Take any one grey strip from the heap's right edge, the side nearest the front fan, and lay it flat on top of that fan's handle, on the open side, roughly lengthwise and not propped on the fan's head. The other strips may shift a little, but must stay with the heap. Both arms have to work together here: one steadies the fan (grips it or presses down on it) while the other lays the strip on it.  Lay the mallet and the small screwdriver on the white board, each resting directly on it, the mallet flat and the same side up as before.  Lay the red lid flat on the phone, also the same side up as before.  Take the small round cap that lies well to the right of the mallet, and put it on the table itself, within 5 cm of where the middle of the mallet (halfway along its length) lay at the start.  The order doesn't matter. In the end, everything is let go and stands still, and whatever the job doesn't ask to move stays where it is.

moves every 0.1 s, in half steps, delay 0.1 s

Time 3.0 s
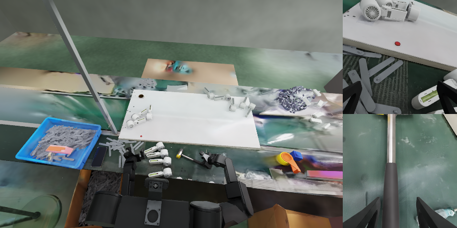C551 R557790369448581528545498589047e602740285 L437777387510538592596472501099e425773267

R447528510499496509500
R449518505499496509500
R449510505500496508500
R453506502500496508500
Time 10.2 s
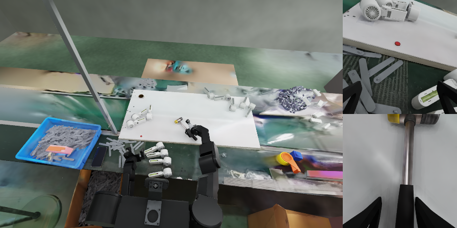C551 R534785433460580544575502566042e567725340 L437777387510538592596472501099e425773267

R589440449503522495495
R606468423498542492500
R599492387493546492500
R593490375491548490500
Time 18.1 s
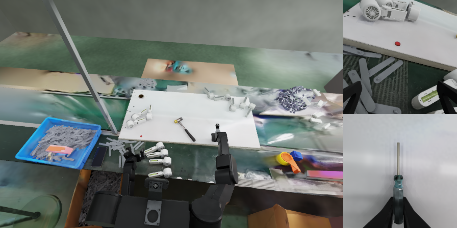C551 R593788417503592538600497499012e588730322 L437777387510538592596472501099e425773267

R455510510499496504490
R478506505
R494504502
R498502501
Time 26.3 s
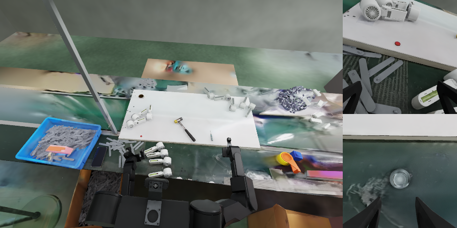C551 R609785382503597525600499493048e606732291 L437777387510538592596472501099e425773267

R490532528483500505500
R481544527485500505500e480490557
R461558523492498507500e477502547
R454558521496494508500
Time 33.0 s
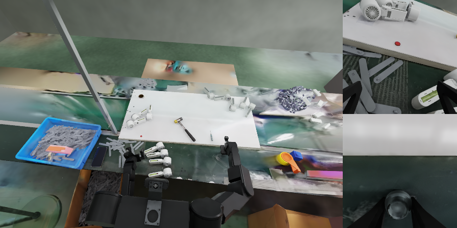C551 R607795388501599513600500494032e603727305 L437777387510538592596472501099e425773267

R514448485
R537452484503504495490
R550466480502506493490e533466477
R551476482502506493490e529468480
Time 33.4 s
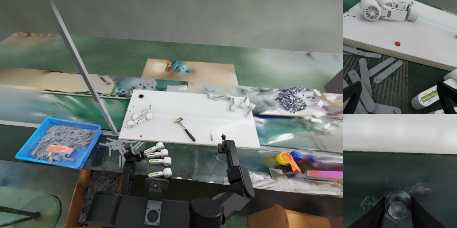C551 R601789388498599514600503495032e604727304 L437777387510538592596472501099e425773267

R552482479499502490490
R544478488500504494490
R546478488500504494490
R545478490502504493490
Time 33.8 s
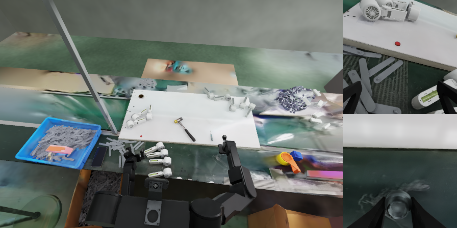C551 R603789387499599513600502495032e605726303 L437777387510538592596472501099e425773267

R537482491501504496490
R515490495
R504494501
R504496501
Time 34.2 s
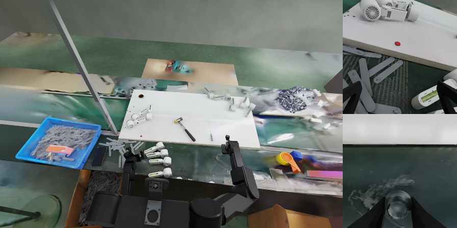C551 R607787386501599513600500493032e607724302 L437777387510538592596472501099e425773267

R504498499
R504498499
R504500499
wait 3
R486500496500498500490
R473502494500494500490
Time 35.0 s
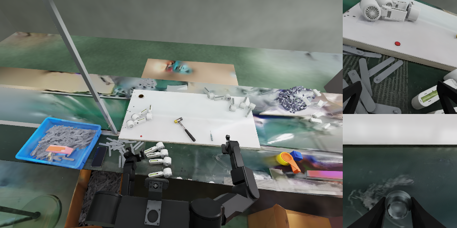C551 R608787386501599513600500493032e607724301 L437777387510538592596472501099e425773267

R431504486502484499490
R400512475500478500490
R371516469498470501490
R363512472500470500490e492514500
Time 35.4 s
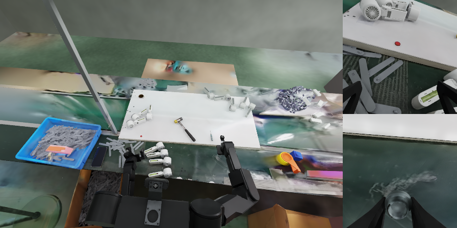C551 R595786383500599514600500502032e607725299 L437777387510538592596472501099e425773267

R349514474501468504490e485514513
R346512471499466503490
R351512473499470503490
R343518474499468504490
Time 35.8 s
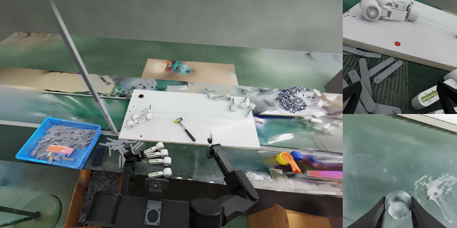C551 R575786378501599514598497519032e606727300 L437777387510538592596472501099e425773267

R341528481499470511490
R358532482499474511490e459526538
R399536485500486506490e468516533
R418534492499490504490
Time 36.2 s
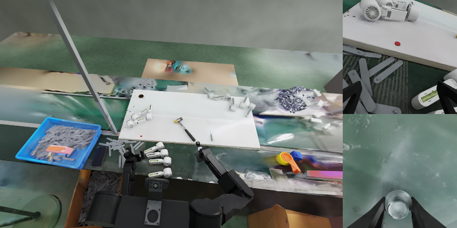C551 R557791373499599513595497532032e602731303 L437777387510538592596472501099e425773267

R427528502500494506490
R429532501500494508490
R443526499500494506490
R456520495497496505490e482510516
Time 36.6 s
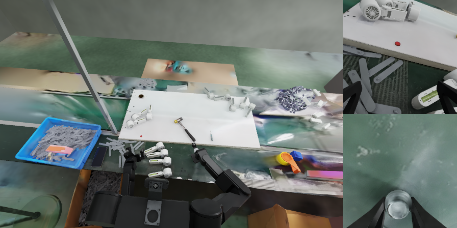C551 R551794373498599515594497534032e600732306 L437777387510538592596472501099e425773267

R456516495497496505490e484508516
R461510497497494505490
R466504504499496504490
R468504504
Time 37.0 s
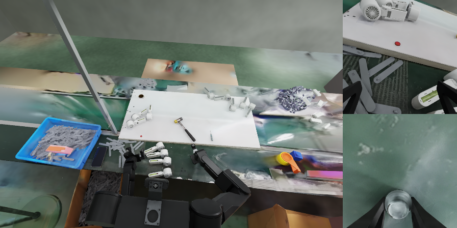C551 R550796372498599514594497534032e599732306 L437777387510538592596472501099e425773267

R468504504
R471504503
R479504500
R483502499
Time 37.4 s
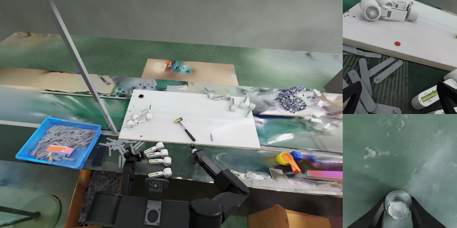C551 R548796373497599513594498535032e598732307 L437777387510538592596472501099e425773267

R487502500
R489504497
R489502499
R493502498
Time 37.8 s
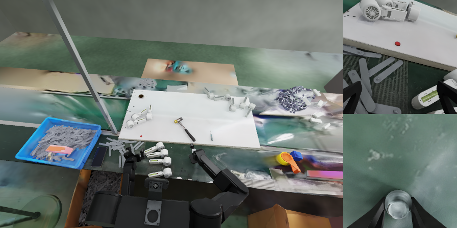C551 R547796373496599513594499535032e598733307 L437777387510538592596472501099e425773267

R495502497
R495502497
hold
R497500499500500500521
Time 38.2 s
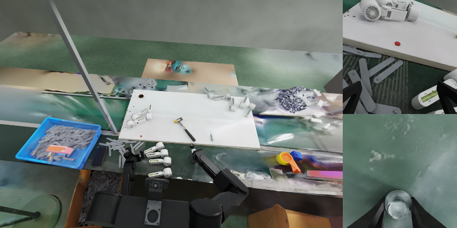C551 R547796373496599513594499535032e597733308 L437777387510538592596472501099e425773267

R497500499500500500521
R497500499501498502517
hold
R504500499
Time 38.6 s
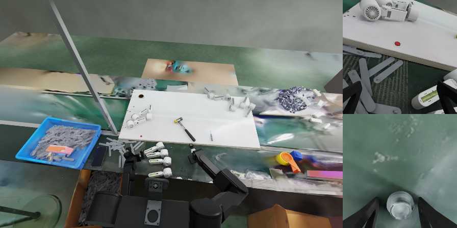C551 R546796373495599514593499536052e597733308 L437777387510538592596472501099e425773267

R506500500
R504500501
R504484499
R504470501
R504438501
R507410502
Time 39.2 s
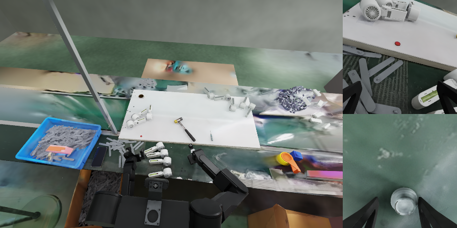C551 R544795371495599510593501536052e598732308 L437777387510538592596472501099e425773267

R490406503518490509460e539446498
R481422491529482518460e548450479
R490448461531474518462
R475464447533468525482
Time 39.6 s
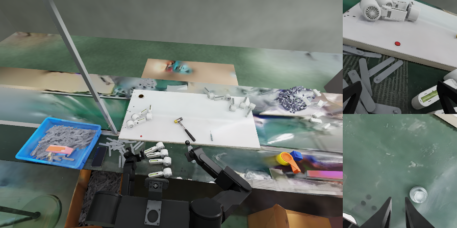C551 R534779372480595523588507547009e601728308 L437777387510538592596472501099e425773267

R464476438532468530500
R464474446534468529500
R467484448534470527500
R466492450534470527500
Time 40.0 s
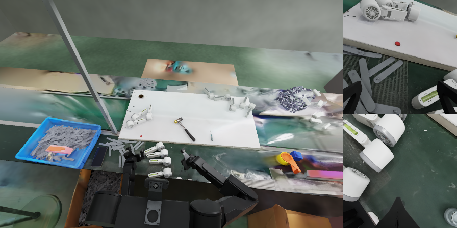C551 R518773361448577536569513571000e605729298 L437777387510538592596472501099e425773267

R467502448531468526500
R467510449531470524500
R478518457525476519500
R482524464519478515500
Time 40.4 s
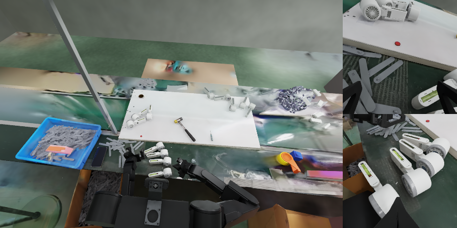C551 R503769350421549537545506589000e606732292 L437777387510538592596472501099e425773267

R492520480513486508500
R501518491505494503500e496508489
R503512495e497508490
R503506503
